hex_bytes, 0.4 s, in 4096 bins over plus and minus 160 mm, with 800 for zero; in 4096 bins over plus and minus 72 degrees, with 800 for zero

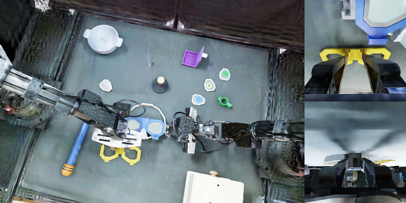R 65 706 89, -81 58 10, -12 0 -99, 26. L -108 705 25, -2 97 -24, 99 -1 -12, 25. Camera 727, 1 96 27, 100 -1 0

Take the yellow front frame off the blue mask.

800800800800800800FFF7FA8018058047FC7FC645
